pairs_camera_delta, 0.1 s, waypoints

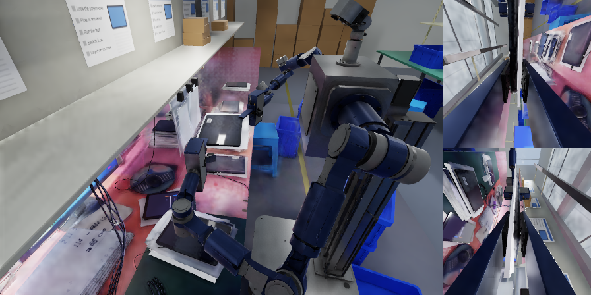R 91 -128 957, -55 48 -68, -2 -83 -56, 11. L -64 -16 798, 12 -55 83, 2 83 55, 12. Camera 830, -1 -83 -56

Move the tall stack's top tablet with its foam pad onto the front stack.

R: rotation rx=+0.2 ry=-0.1 rz=+0.1 grip=+40 | L: position x=+0 y=+0 z=+0 rotation rx=+0.4 ry=-0.4 rz=+0.3 grip=-12
